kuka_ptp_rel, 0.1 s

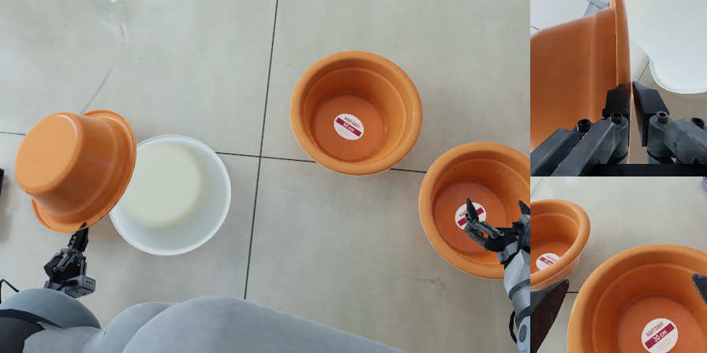R joints -94 59 41 106 27 -19 -17, 429 -323 248, 81 25 -54, 26 -96 -5, 100. L joints 99 -62 -19 -44 52 -39 -71, 150 451 101, 99 3 -12, -9 -49 -87, 7. Camera 114 31 1196, 23 7 -97, 30 -95 0

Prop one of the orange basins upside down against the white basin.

R: PTP_REL {A1 -1.31, A2 1.46, A3 1.42, A4 -0.56, A5 2.46, A6 0.86, A7 -1.01}
R: GRIP(84.3)
L: PTP_REL {A1 0.72, A2 -0.02, A3 -0.06, A4 -0.36, A5 0.01, A6 0.19, A7 -0.14}
L: GRIP(24.6)
